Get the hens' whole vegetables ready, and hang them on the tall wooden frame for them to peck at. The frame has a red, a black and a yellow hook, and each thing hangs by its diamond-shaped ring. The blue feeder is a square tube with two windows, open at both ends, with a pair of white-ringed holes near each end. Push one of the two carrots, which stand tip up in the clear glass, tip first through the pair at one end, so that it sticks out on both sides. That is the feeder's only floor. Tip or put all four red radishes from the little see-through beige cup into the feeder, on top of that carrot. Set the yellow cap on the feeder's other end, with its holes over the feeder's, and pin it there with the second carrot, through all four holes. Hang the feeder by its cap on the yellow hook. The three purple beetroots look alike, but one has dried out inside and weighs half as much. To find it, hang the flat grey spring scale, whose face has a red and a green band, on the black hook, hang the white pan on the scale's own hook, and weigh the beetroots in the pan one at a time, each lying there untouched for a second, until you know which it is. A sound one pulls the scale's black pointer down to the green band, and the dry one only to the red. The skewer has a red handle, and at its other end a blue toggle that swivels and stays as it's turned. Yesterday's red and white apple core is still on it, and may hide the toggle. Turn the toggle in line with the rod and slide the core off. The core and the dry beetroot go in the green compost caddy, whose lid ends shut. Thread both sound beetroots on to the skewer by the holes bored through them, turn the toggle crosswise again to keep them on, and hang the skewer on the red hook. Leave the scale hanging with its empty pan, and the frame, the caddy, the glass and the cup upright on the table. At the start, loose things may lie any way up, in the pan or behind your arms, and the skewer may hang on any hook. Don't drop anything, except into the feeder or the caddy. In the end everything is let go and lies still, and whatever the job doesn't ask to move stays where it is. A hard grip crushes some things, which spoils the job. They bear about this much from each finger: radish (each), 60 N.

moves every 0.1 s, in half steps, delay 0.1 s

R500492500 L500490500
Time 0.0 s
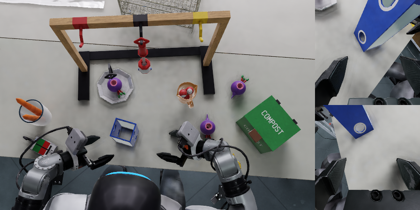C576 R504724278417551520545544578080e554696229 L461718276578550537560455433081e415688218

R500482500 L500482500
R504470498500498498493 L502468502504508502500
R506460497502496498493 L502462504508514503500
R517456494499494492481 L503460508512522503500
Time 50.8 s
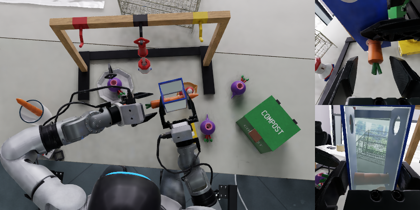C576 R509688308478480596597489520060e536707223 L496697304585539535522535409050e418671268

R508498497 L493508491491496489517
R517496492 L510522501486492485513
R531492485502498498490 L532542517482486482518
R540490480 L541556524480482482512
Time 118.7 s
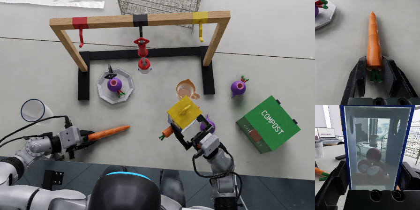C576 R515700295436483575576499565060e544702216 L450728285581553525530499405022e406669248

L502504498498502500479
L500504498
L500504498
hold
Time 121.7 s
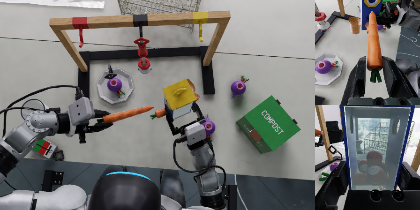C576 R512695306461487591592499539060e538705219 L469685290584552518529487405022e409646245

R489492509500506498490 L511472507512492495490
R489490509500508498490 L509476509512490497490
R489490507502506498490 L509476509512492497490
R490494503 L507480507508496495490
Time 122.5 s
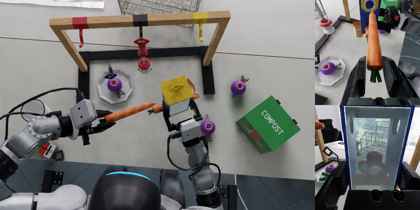C576 R511694308466488593594499534060e536706221 L471682290583550525534492406022e409644243

R494496501 L501490506
R496496500 L500496502
hold
hold
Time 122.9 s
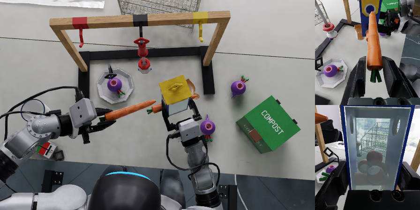C576 R510693308466488593594498534060e536707222 L471681291583549527534493406022e409644243

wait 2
L502502504
L505504506
L511506507
L513504507
L515504509
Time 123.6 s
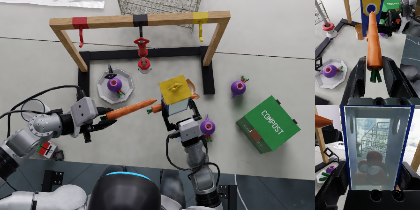C576 R510693308466488593594498534060e536707222 L472681292583549526534492406022e409645245

L511502507
L511502507
L513500507
L517500506
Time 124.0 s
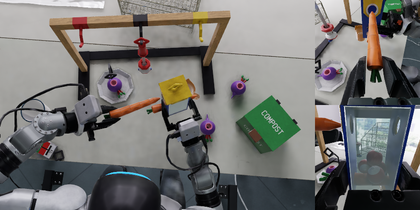C576 R510693308466488593594498534060e536707222 L474682293583549526534492406022e408648247

L517500506
L513500507
L513498507
L515498507
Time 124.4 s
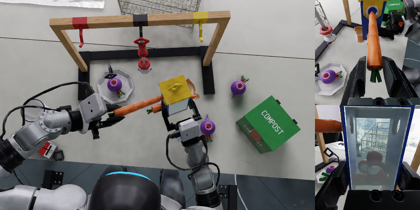C576 R510693308466488593594498534060e536707222 L477682294583549526534492406022e408650250

L519498504
L519498504
L515496505
L515496505
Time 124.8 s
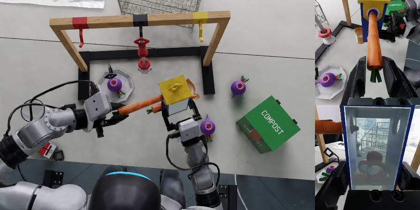C576 R510693308466488593594498534060e536707222 L479683295583549526534493406022e409653253

L517496504
L519496504
L517496506
L515496505
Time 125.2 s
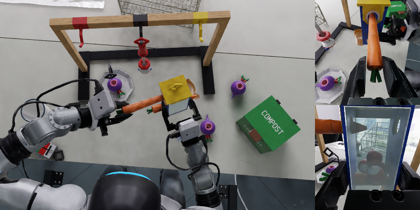C576 R510693308466488593594498534060e536707222 L482683296583549526534493406022e409655256

L515498505
L517498504
L519498504
L519498504
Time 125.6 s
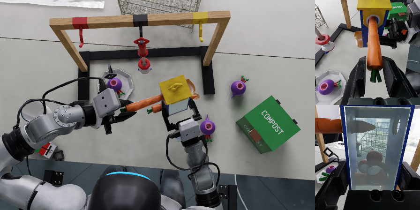C576 R510693308466488593594498534060e536707222 L484682297583549527534493406022e411656259

L514498503
L515498505
L517498504
L519498504
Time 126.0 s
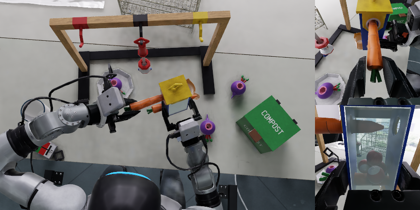C576 R510693308466488593594498534060e536707222 L487682298583549527534493406022e412658262

L517498504
L515498505
L515500505
L517500504
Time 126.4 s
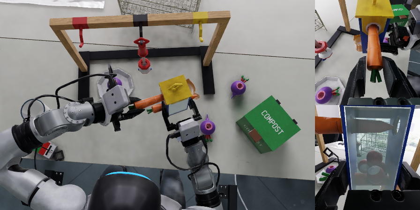C576 R510693308466488593594498534060e536707222 L490682299583549526534493406022e414659265

L517498504
L517498504
L515500505e512514517
L515500505e514516517
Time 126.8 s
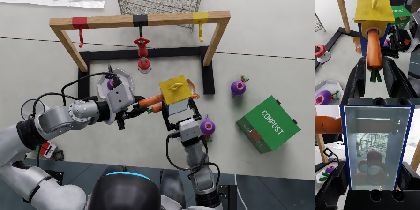C576 R510693308466488593594498534060e536707222 L492682300583549526534492406022e416660268

L515498505
L515498505
L517498504
L515498505
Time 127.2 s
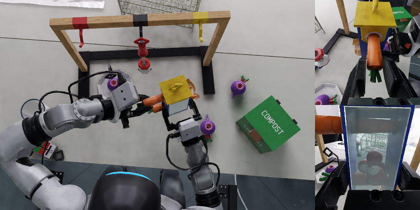C576 R510693308466488593594498534060e536707222 L495682301583549526534492406022e418662270

L515500505
L515500505
L517500506
L513500505
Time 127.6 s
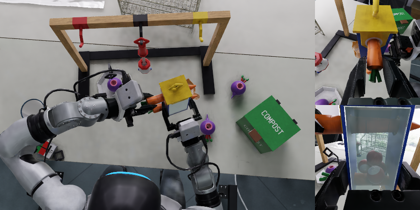C576 R510693308466488593594498534060e536707222 L498682301584548526534492406022e420663272

L510500503
L508502503
L506502503
L504500502
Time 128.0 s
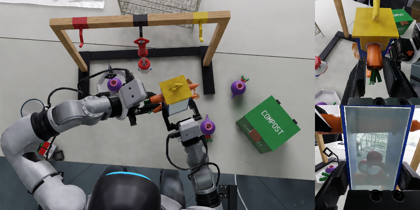C576 R510693308467488594594498533060e536707222 L499682302584548526534492406022e421663274

hold
hold
hold
hold
